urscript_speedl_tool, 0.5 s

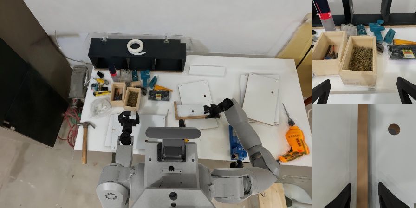R 353 1390 502, -55 83 -7, -6 5 100, 36. L -184 1268 479, 3 36 93, 100 2 -4, 89. Camera 1440, -1 92 39, 100 1 0

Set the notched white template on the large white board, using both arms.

speedl(in_tool([0.000, 0.000, 0.000, -0.01, 0.00, 0.00]), a=5) # right
rq_move(255) # right
speedl(in_tool([0.000, 0.000, 0.000, 0.00, 0.00, 0.00]), a=5) # left
rq_move(2) # left
